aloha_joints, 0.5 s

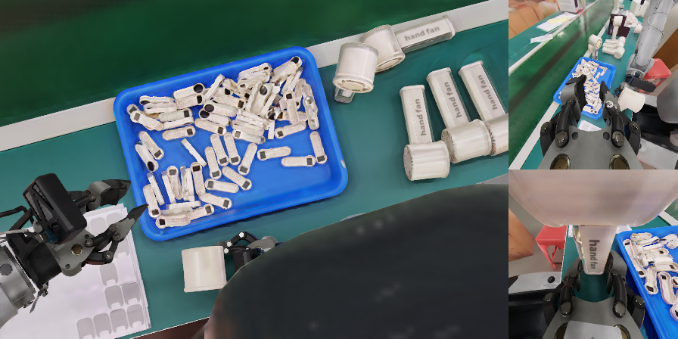R joints -37 -62 -29 -87 -47 8 -27, 211 109 39, 15 96 -22, 99 -15 1, 39. L joints 111 -31 -93 -120 49 -44 -2, 310 162 254, 35 -89 -30, -93 -36 0, 21. Camera 183 42 1022, 16 -4 -99, -26 -96 0
[1.929, -0.537, -1.621, -2.101, 0.851, -0.761, -0.026, 0.18, -0.644, -1.077, -0.501, -1.517, -0.814, 0.137, -0.470, 0.33]

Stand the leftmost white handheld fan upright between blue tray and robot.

[1.936, -0.469, -1.595, -2.101, 0.847, -0.713, 0.034, 0.18, -0.658, -1.092, -0.505, -1.477, -0.819, 0.124, -0.493, 0.44]
